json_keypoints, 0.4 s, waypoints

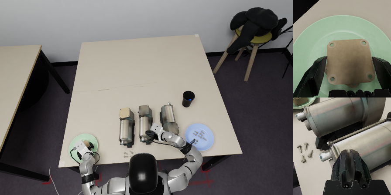R 294 -18 142, 43 74 -51, 86 -51 0, 4. L 265 384 46, 65 42 -63, 54 -84 1, 71. Camera -86 -8 1174, 52 -2 -85, -7 -100 -2
{"right": {"points": [241.5, -107.6, 203.1, 283.2, -12.3, 142.0, 303.9, -24.5, 141.9]}, "left": {"points": [187.2, 334.1, 122.6, 290.0, 346.1, 46.9, 240.7, 422.0, 46.1]}}

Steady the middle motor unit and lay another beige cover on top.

{"right": {"points": [240.3, -107.0, 199.6, 279.8, -12.1, 136.4, 301.3, -24.6, 136.0]}, "left": {"points": [212.9, 230.9, 180.5, 326.1, 241.4, 134.5, 308.8, 288.0, 129.8]}}
